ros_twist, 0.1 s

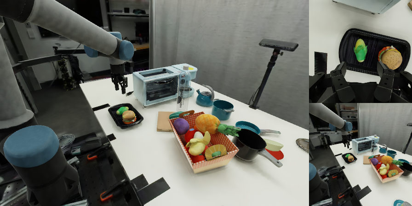R 381 331 161, 0 0 -100, 21 -98 0, 61. Camera 127 -455 518, 46 74 -49, 85 -53 0

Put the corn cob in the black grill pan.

finished: true
